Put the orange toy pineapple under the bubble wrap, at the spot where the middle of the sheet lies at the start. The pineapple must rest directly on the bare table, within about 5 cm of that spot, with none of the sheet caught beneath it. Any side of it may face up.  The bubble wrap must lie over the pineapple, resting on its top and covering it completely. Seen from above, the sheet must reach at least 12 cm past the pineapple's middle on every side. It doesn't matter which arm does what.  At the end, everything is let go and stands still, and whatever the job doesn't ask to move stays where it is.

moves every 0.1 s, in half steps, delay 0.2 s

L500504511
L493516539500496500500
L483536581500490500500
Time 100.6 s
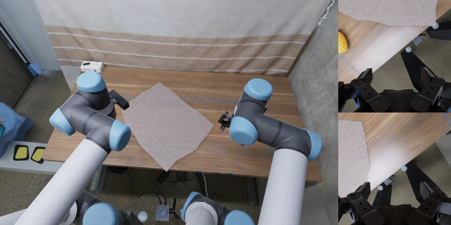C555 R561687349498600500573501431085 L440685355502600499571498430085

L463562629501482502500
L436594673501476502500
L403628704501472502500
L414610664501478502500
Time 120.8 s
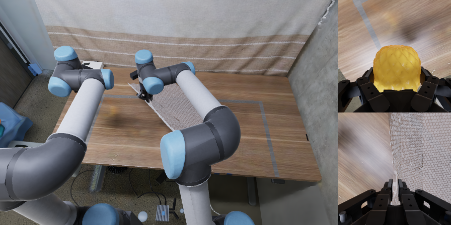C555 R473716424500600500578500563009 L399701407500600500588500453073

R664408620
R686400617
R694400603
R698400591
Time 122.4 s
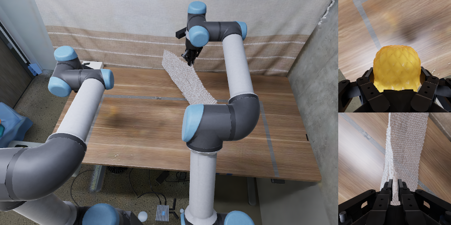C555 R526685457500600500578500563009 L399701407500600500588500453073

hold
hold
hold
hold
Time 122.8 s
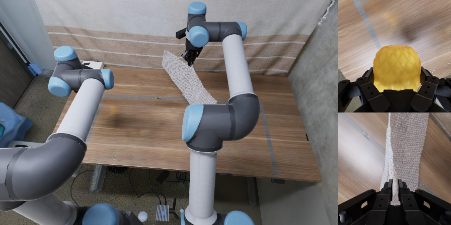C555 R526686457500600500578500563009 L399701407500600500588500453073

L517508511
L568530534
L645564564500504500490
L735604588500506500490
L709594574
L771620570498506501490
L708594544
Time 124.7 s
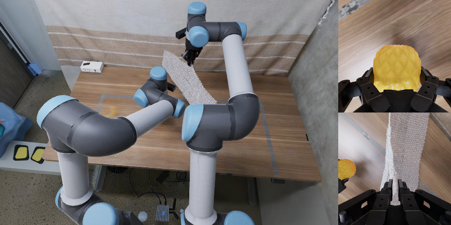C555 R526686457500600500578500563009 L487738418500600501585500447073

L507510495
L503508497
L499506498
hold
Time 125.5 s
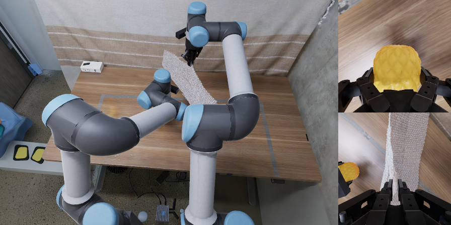C555 R526686457500600500578500563009 L490740417500600500585500447073

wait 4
L498510501
L500522500
L500526500
L500536500
L500542500
L500540500
L500536500
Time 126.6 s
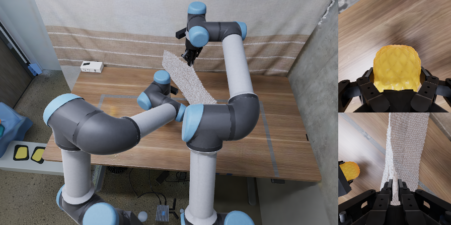C555 R526686457500600500578500563009 L490743417500600500585500447073

L500530500
L500522500
L500514500
L499510498
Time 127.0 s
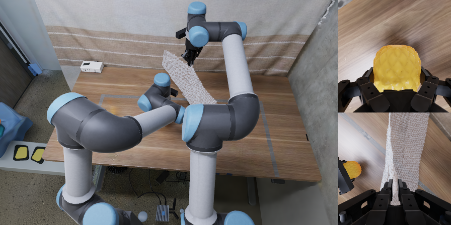C555 R526686457500600500578500563009 L490747417500600500585500447073

L501506497
L501504497498502501514
L502502499498502501512
L502502499500502500512
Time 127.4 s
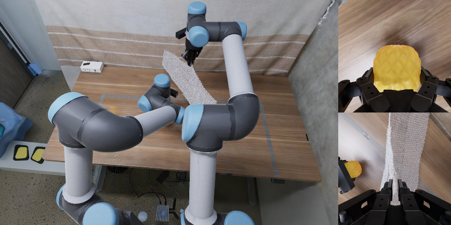C555 R526686457500600500578500563009 L490748417500600500585500447073

L502500499500500500512
L502500499500500500512
hold
hold
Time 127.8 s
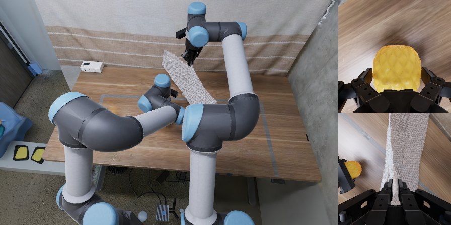C555 R526686457500600500578500563009 L490749417500600500585500447085

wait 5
L500486500
L500474500
L500474500
L501466502
L501460502
L501454502
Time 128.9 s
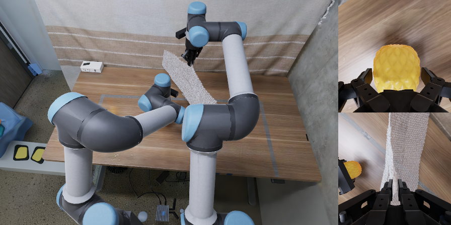C555 R526686457500600500578500563009 L490747417500600500585500447085

L501448502
L501450502
L501448502
L501446502
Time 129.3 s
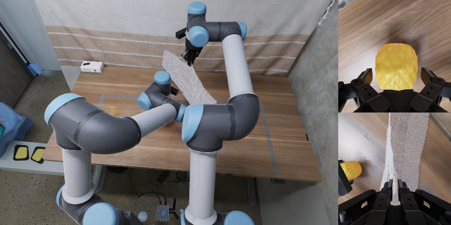C555 R526686457500600500578500563009 L490743417500600499585500447085

L501446502
L501452502
L501464502
L501474502
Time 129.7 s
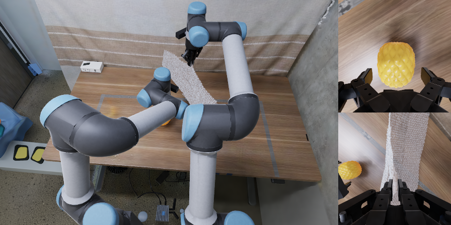C555 R526686457500600500578500563009 L490737417500600499585500447085

L501482502
L501488502
L501492502
L501496502
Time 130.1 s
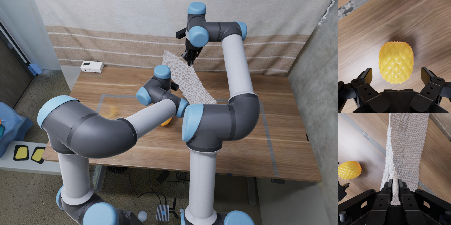C555 R526686457500600500578500563009 L490734417500600500585500447085

hold
hold
hold
hold
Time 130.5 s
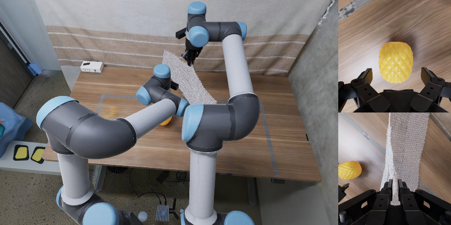C555 R526686457500600500578500563009 L490733417500600500585500447085

L482494503
L430476507500498500500
L354448509500494500500
L266416501500490500500
L292426498498492501500
L235408477498490501500
L299430474498492501500
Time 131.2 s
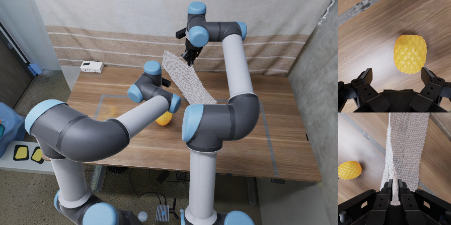C555 R526686457500600500578500563009 L476728418500600500586500448085

L243414446498490501500
L303434451500492500500
L252418417500488500500
L310438430500492500500
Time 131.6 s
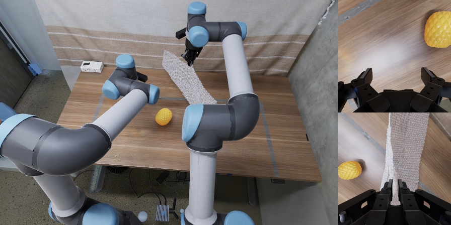C555 R526686457500600500578500563009 L448717416500600500587500451085

L271424395498490501500
L327444413498492501500
L301434382498490501500
L299432361498488501500
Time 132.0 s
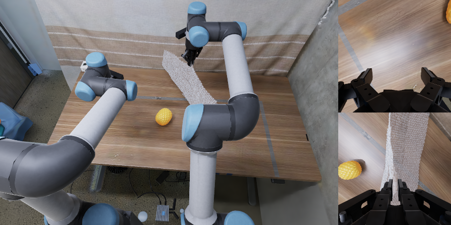C555 R526686457500600500578500563009 L422708407500600501589500455085

L339446383498490501500
L353450380498492501500
L391464402498494501500
L424476428
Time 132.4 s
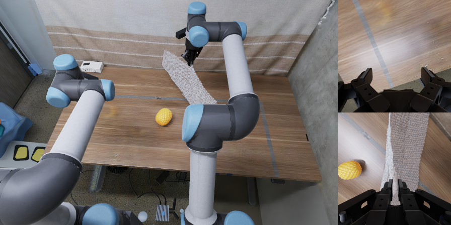C555 R526686457500600500578500563009 L400700394500600501591500459085

L453488453
L474496471
L486500484
L492502490
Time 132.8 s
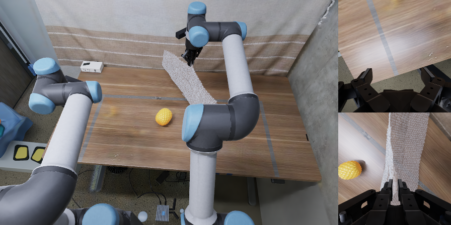C555 R526686457500600500578500563009 L390696385500600500592500460085

L495504493
L496504495
L499504496
hold
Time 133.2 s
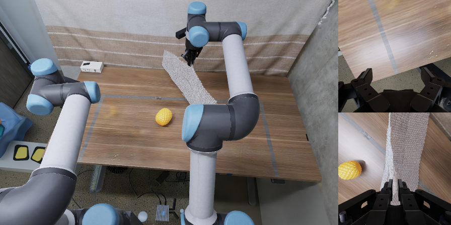C555 R526686457500600500578500563009 L389696383500600500592500460085

hold
hold
hold
hold
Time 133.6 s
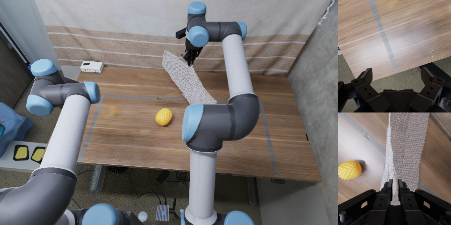C555 R526686457500600500578500563009 L388697383500600500592500461085

R490504497
R464520488
R422542473
R373568451
R327594423
R288620389
